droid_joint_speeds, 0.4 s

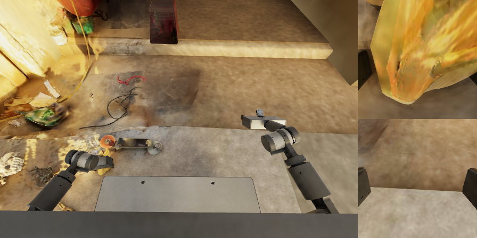R joints 111 -91 73 76 -10 -52 -158, 614 -387 223, 72 0 -70, 0 -100 0, 86. L joints -82 -91 102 -81 7 65 -24, 404 424 14, 16 4 -99, 19 -98 -1, 86. Torso joints 61. Base. Camera 150 -2 895, 56 0 -83, 1 -100 0

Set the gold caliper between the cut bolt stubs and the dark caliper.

[0.00, 0.00, 0.00, 0.00, 0.00, 0.00, 0.00, 0.00, 0.01, 0.01, 0.00, -0.03, 0.00, 0.01, 0.01, 0.22, 0.000, 0.000, 0.000, 0.000]
